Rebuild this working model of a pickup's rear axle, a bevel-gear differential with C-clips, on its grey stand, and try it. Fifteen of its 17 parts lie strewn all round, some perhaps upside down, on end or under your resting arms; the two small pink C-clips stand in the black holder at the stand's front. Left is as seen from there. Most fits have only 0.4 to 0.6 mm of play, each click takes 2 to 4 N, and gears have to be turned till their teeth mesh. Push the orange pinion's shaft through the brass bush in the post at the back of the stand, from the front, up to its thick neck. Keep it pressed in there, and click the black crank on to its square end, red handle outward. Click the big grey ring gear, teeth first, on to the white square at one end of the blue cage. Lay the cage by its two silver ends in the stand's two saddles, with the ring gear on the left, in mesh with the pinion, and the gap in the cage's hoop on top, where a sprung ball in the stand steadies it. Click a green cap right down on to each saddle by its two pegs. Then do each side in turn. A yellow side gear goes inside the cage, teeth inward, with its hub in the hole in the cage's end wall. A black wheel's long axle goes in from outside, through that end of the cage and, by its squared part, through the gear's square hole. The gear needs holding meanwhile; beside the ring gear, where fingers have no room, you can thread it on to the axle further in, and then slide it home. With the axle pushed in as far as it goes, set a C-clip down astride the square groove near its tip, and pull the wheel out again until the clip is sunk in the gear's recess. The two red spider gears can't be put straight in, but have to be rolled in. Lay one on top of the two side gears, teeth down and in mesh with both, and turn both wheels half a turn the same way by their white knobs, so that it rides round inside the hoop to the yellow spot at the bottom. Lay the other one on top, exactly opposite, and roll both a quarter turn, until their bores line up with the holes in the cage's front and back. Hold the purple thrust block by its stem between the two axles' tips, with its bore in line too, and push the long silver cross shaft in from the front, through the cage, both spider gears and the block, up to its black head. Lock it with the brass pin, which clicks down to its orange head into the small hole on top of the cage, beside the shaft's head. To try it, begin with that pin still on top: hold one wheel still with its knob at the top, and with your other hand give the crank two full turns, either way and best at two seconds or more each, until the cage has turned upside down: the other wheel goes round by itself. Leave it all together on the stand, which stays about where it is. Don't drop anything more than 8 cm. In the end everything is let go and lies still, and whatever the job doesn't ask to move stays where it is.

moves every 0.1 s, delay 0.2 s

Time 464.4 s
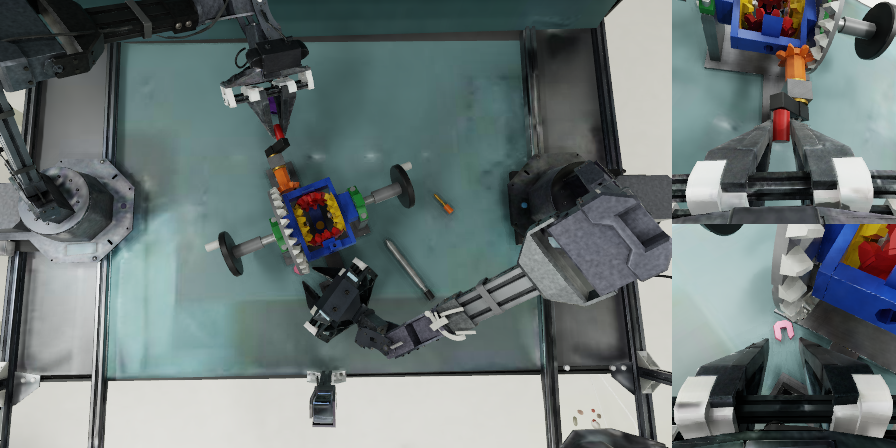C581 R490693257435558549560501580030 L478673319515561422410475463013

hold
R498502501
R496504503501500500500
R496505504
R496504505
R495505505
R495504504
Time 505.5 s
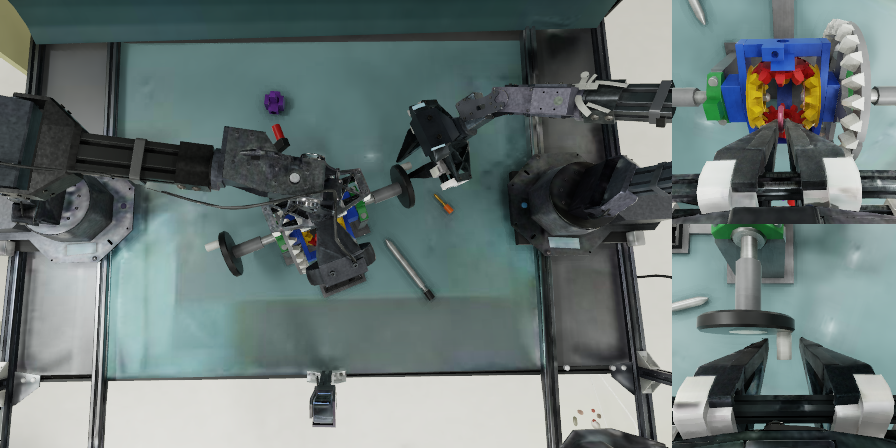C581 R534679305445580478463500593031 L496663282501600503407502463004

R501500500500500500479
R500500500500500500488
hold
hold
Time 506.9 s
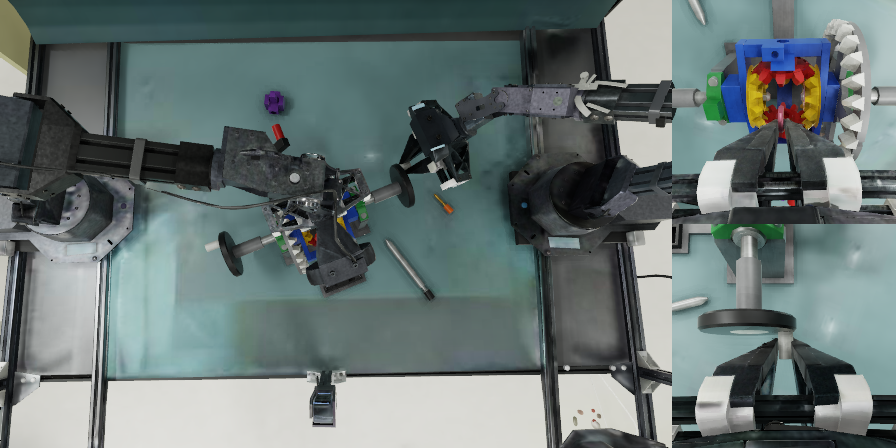C581 R534679305445581478463500593012 L496663282501600503407502463004

R490498496
R493498497
R495499498
R497499499
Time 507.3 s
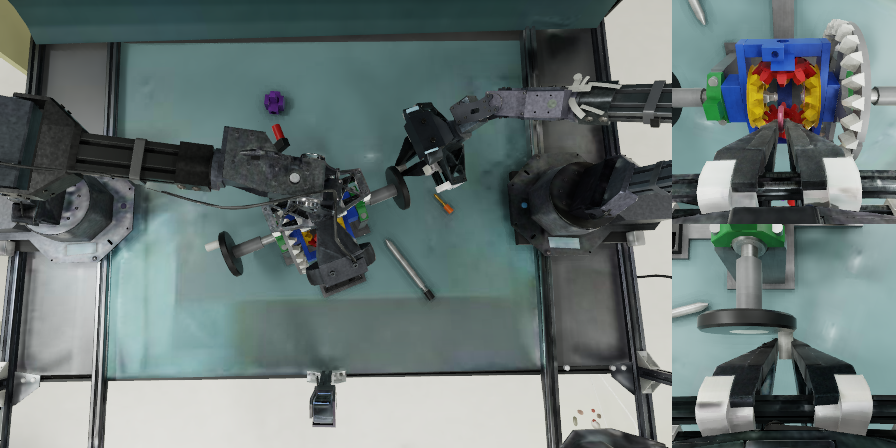C581 R532679304445581478463500593012 L496663282501600503407502463004

R497498499
R497498499
R497498499
R497499500
hold
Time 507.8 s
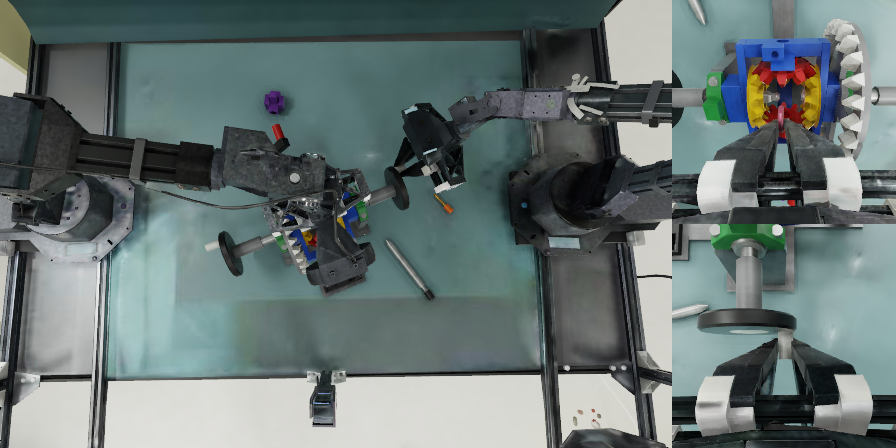C581 R531679304445581478463500593012 L496663282501600503407502463004

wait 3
R499500500 L500503500
R498500499 L499506500
R498500499 L499509500
L498509500
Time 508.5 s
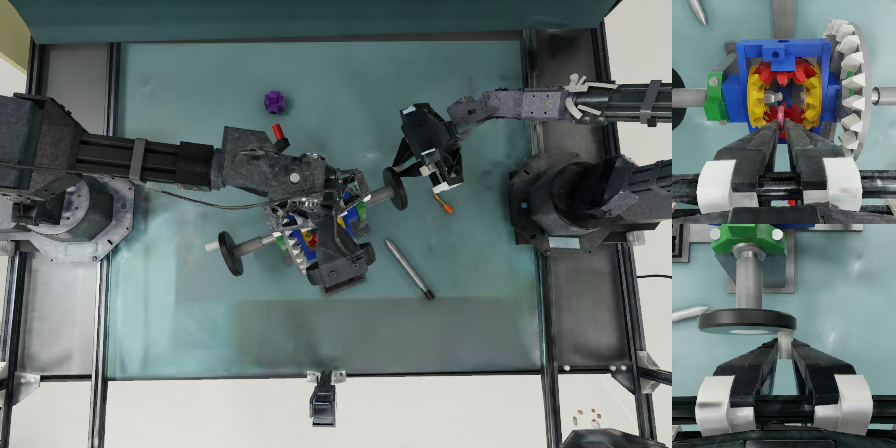C581 R531679304445581478462500593012 L497663282502600503407503463004

R498500499 L498510500
R498500499 L497512500
R498500499 L497514500
R499500499 L497510500
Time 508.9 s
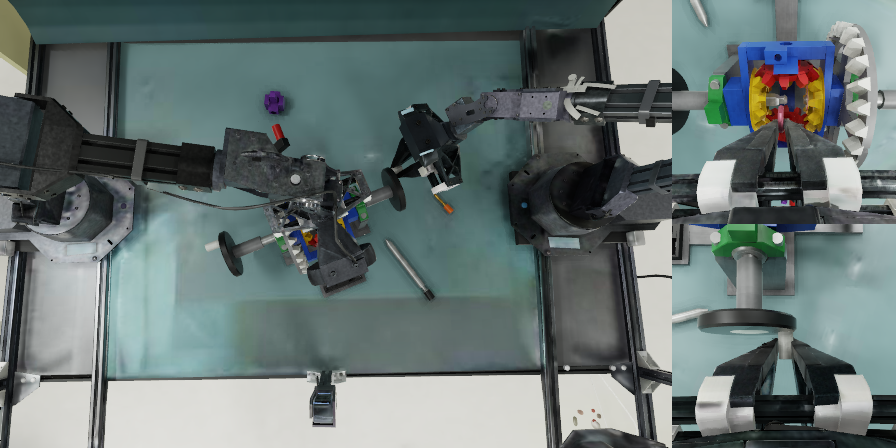C581 R530679303445580478462500593012 L497665282502600503407503463004

R499500500 L497510500
R499501499 L497511500
R497500500 L497512500
L497510500
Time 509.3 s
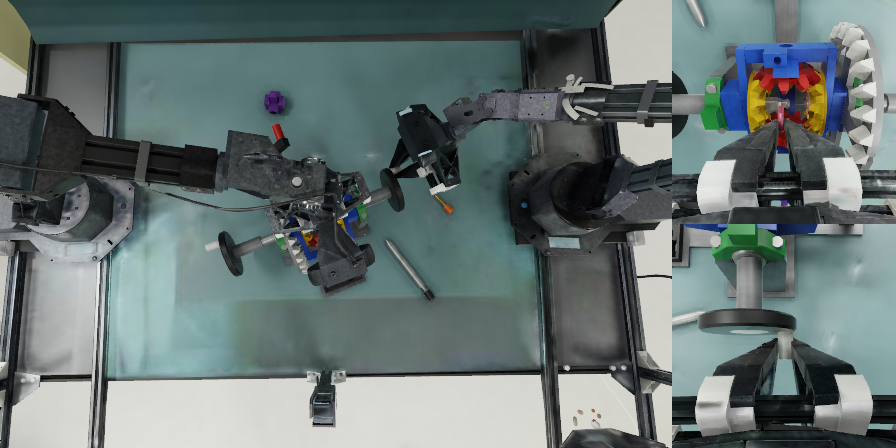C581 R529679303445580478462500593012 L497667282502600503407503463004

L497508500
R498499499 L497506500
L496505500
L497504500
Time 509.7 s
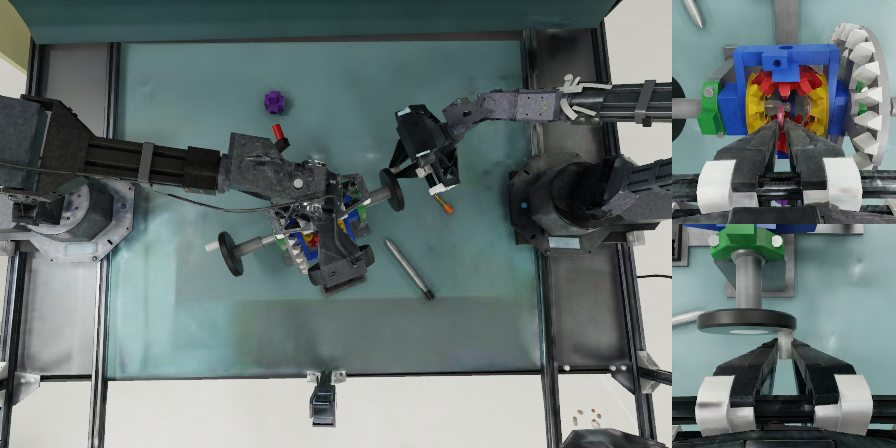C581 R529679303445581478462500593012 L497668282502600503407503463004

L496504500
R499499499 L497503500
L498502500
hold
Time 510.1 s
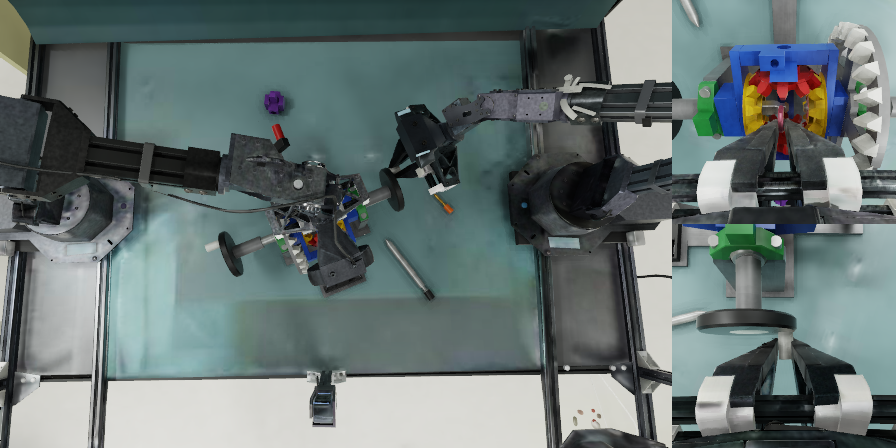C581 R529679303445581478462500593012 L496669282501600503407502463004

R499498499
hold
R499499499
hold
hold
R499499499
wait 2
L501501500
L501502500
L501503500
L501504500
L500506500
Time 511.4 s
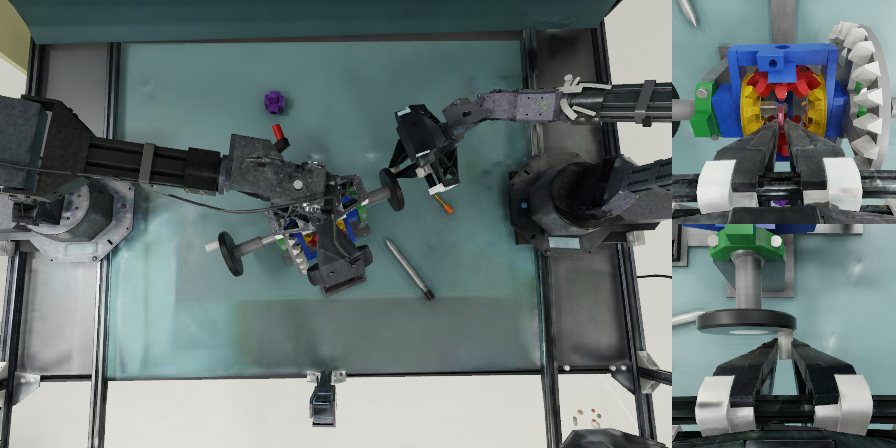C581 R529679303445581478463500593012 L496670282501600503407502463004

L500506500
R499499499 L500506500
L500505500
L500504499
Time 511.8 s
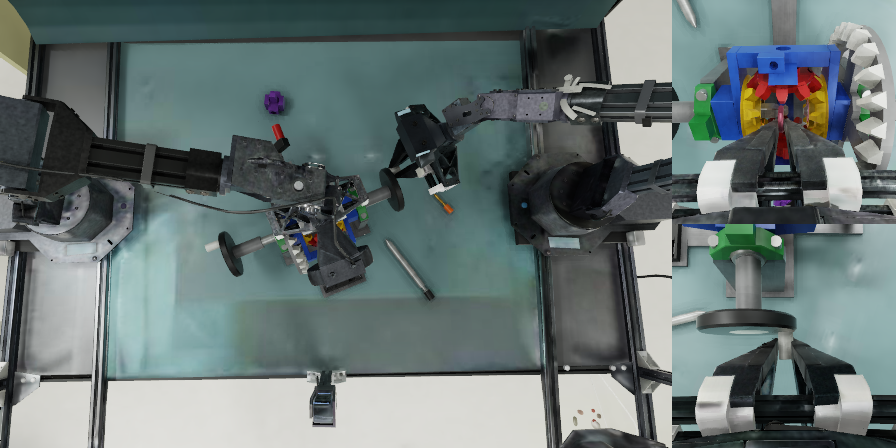C581 R529679303445581478463500593012 L496671282501600503407503463004

L500503500
R499499499 L500502501
R499499499 L500502500
L500502500
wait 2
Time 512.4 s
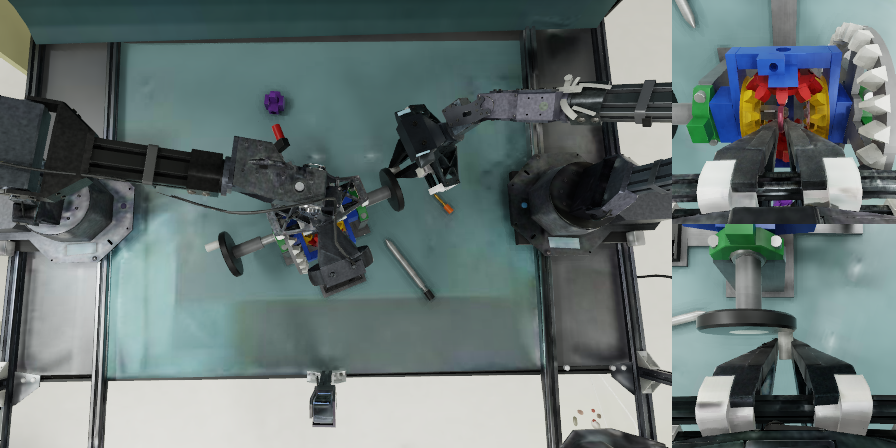C581 R529679303445581478463500593012 L496672282501600503407502463004

R499499499
hold
R499499499 L500501499
L499502500
R499499499 L499503500
R499499499 L500503499
L500503500
R499499499 L499503500
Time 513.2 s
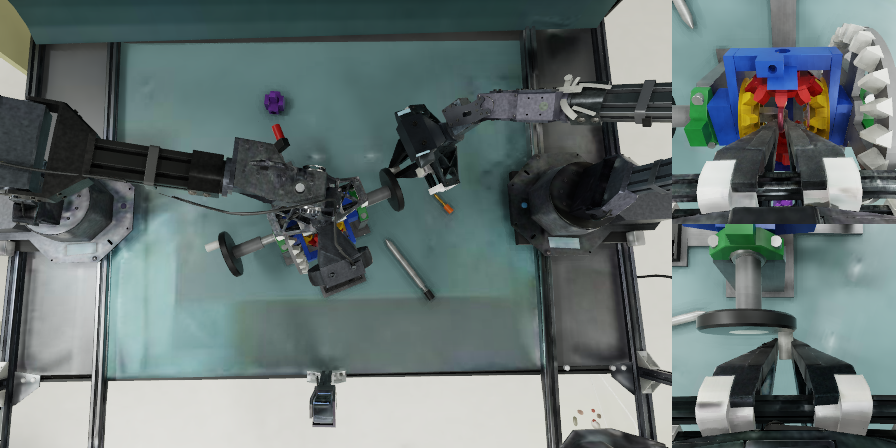C581 R529679303445581478463500593012 L496673282501600503407502463004

L499502500
hold
L500500500
R499499499
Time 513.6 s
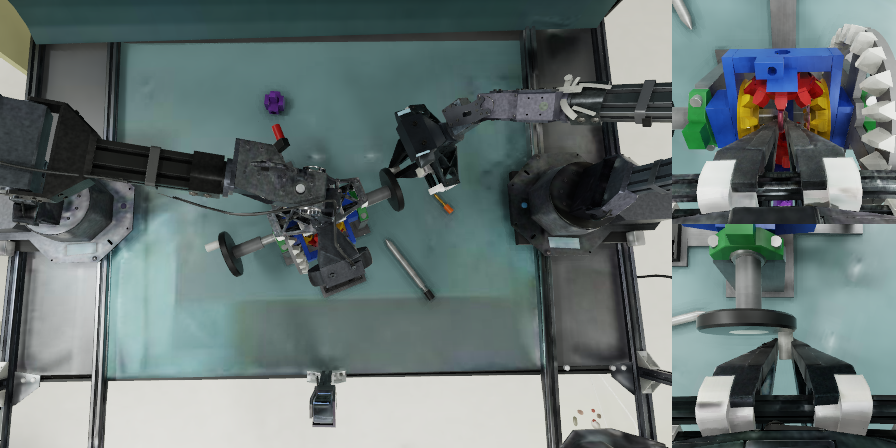C581 R529679303445581478463500593012 L496673282501600503407502463004

R499499499
R499499499
L500500500500500500508
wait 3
R499499499
L500500500500500500509
hold
hold
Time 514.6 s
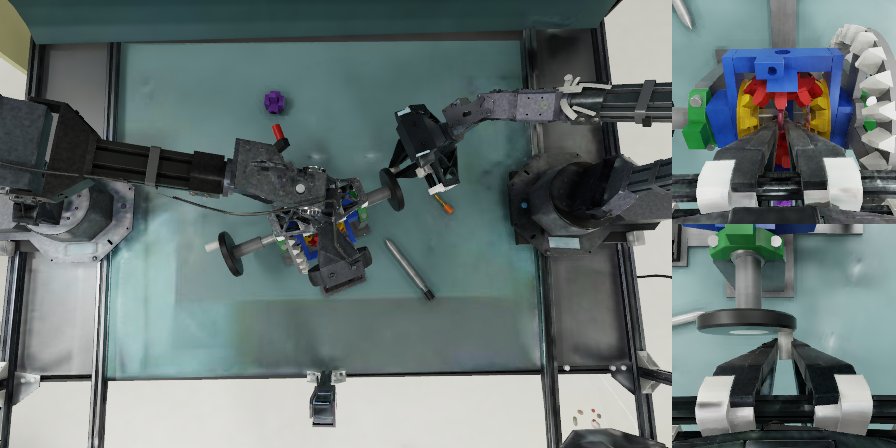C581 R529679303445581478463500593012 L496673282501600503407502463005

R499499499
R499499499
L500500500500500500514
R499499499
R499499499 L501500500500500500496
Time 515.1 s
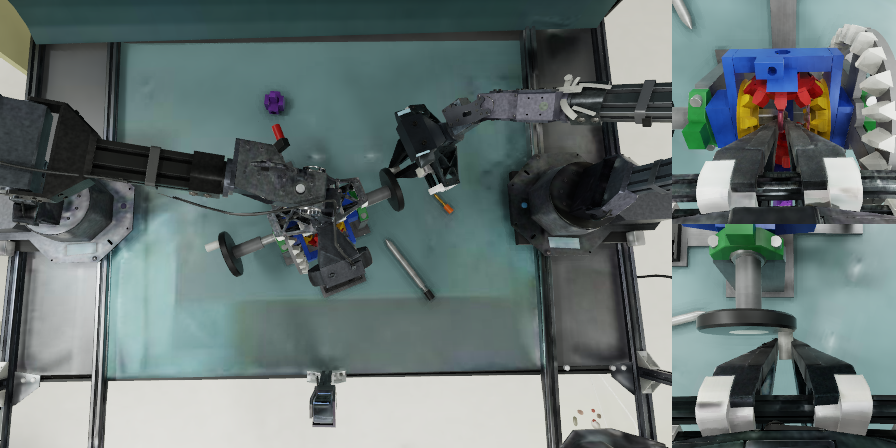C581 R529679303445581478463500593012 L496673282501600503407502463009

L502500502500500499495
R499499499 L501499501
hold
hold
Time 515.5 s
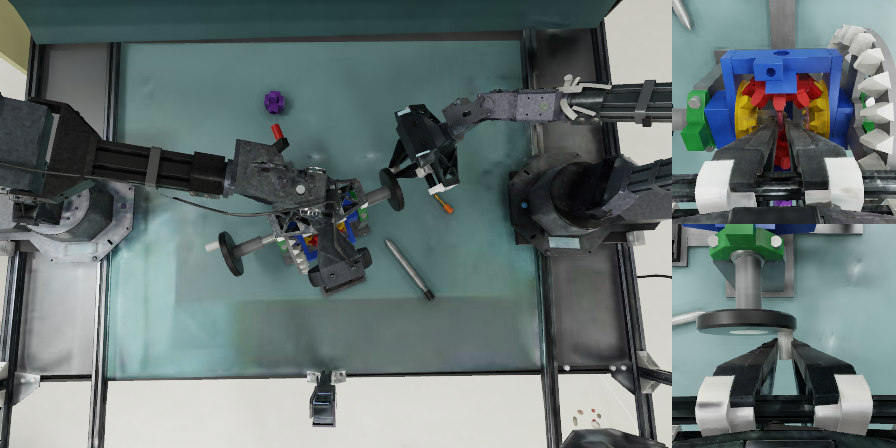C581 R529679303445581478463500593012 L496673282501600503407502463006

R499499499
R499499499
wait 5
L500496500
L500493500
L500489500
L501485500
L501478500500500499507
L501472499500500499507
L503467499500500498509
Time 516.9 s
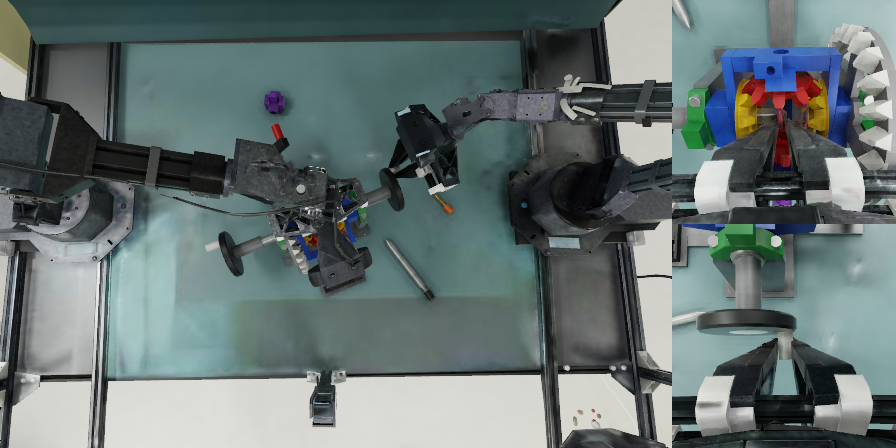C581 R529679303445581478463500593012 L495671282499600504407500463010

L503466499500500497506
L503474499500500497500
L503482499
L503487498
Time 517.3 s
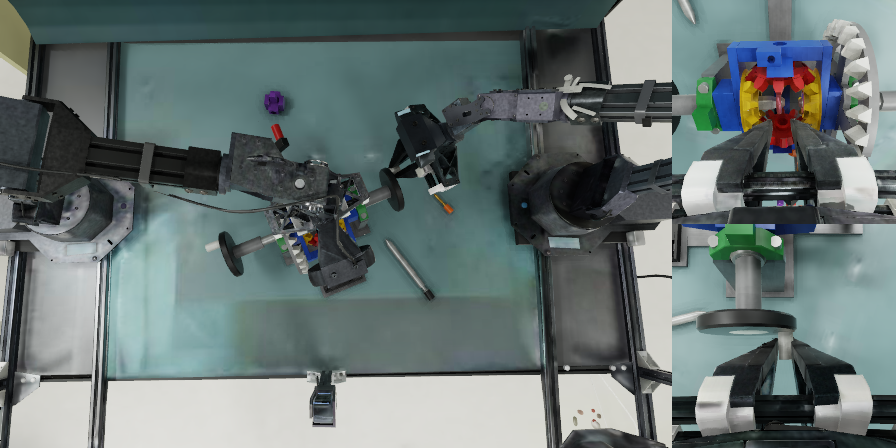C581 R529679303445581478463500593012 L496665282499600504407500463018

L502488499
L502489499
L502489499
L502491499
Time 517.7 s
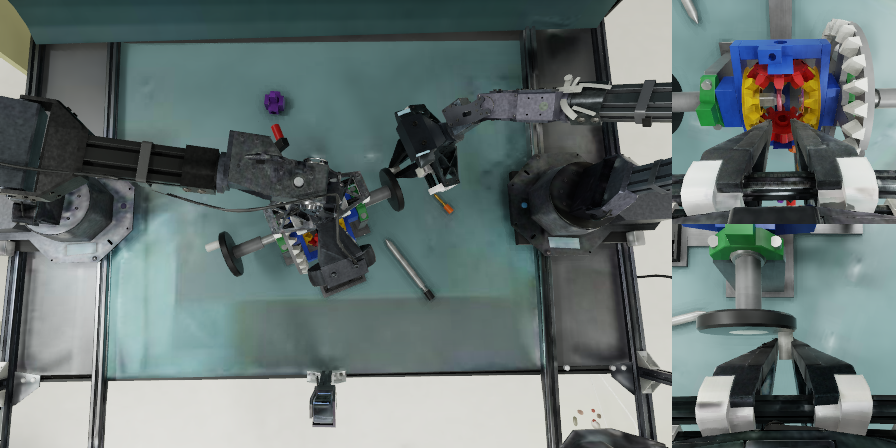C581 R529679303445581478463500593012 L496665282499600504407501463018

L502494499
L501497499
hold
hold
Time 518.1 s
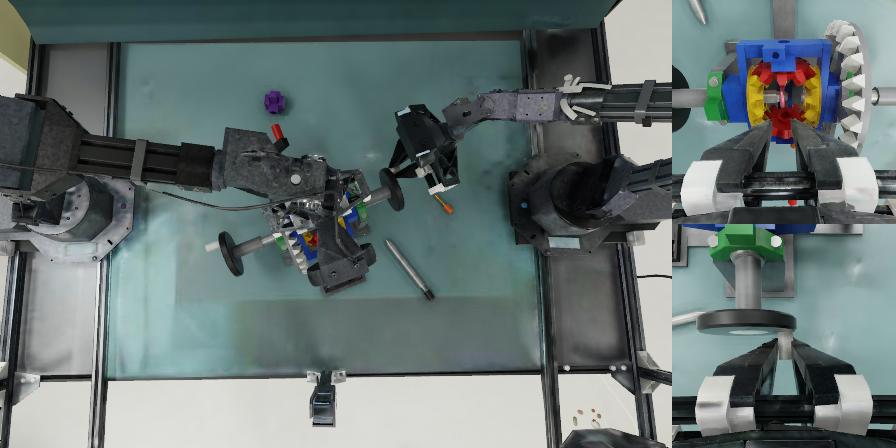C581 R529679303445581478463500593012 L496662282501600504407502463018

R499499499
hold
R502499500
R504499500
R506499502
R507499503
R510501504
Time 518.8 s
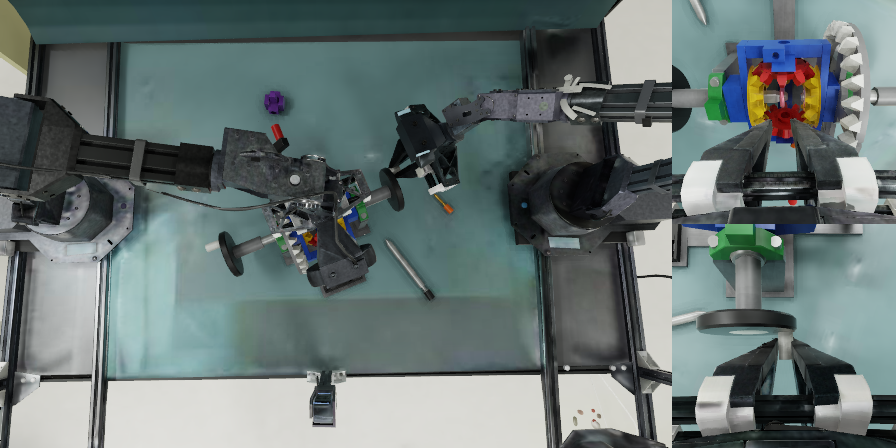C581 R529679303445580478462500593012 L496662282501600504407502463018

R511501504
R513503505
R514503506
R513504506
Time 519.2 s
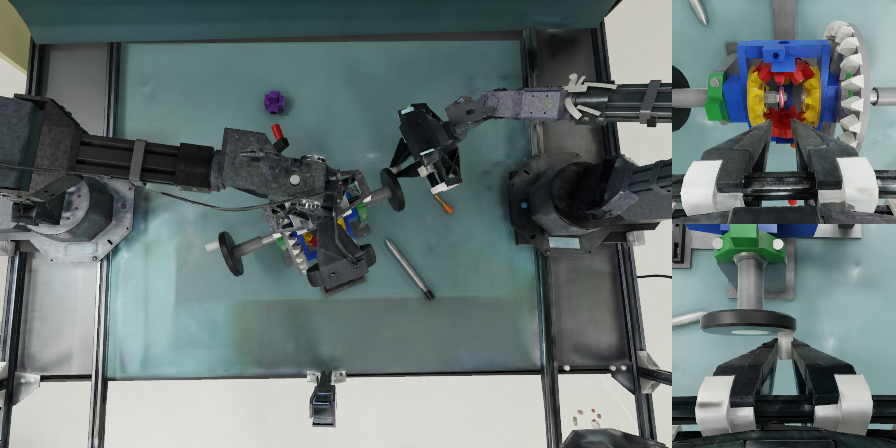C581 R530678303444580477462499592012 L496662282501600504407502463018

R510504505
R508505504
R508505503
R509505503
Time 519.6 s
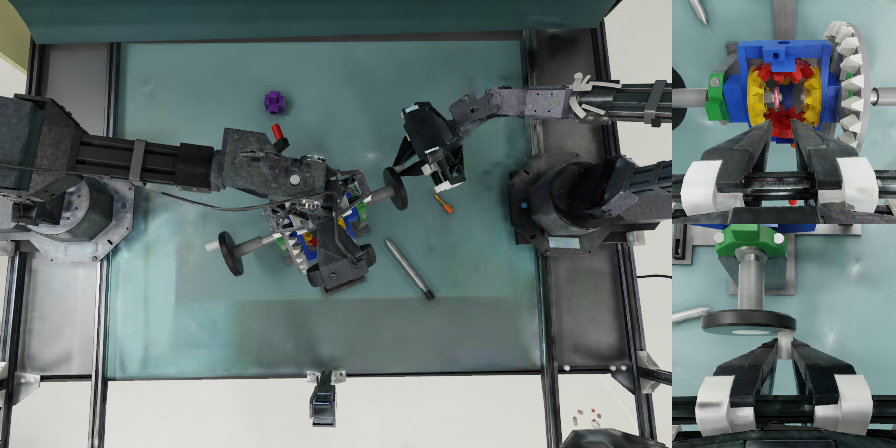C581 R531677304444580477462500592012 L496662282501600504407502463018

R509505503
R506503503
R504502502
R502501502
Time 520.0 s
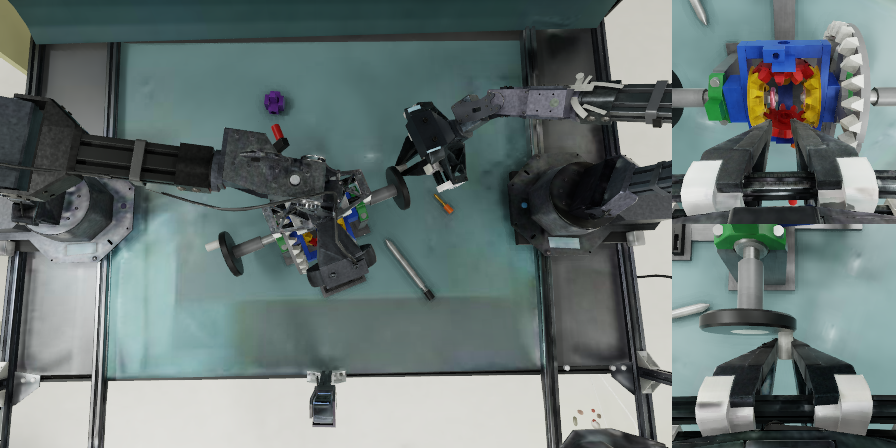C581 R533678304445580478462500593012 L496662282501600504407502463018

hold
hold
hold
hold
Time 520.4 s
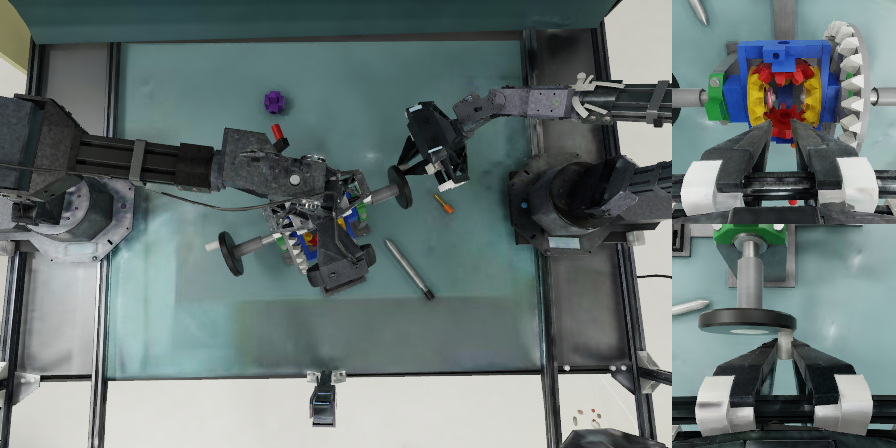C581 R533679305445580478462500593012 L496662282501600504407502463018

R501500501
R503500501
R503500502
R503500501
R504501502
R504500502
R504500501
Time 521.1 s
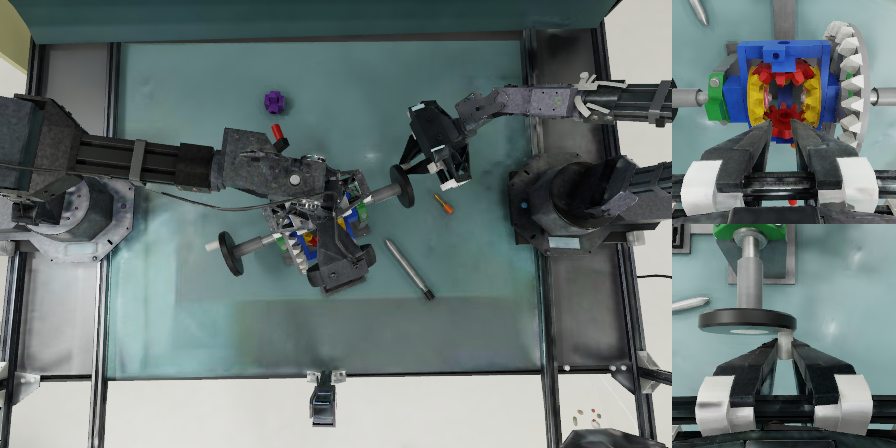C581 R535679305445581478462500593012 L496662282501600504407502463018

R504500501
R502500501
hold
R500500500
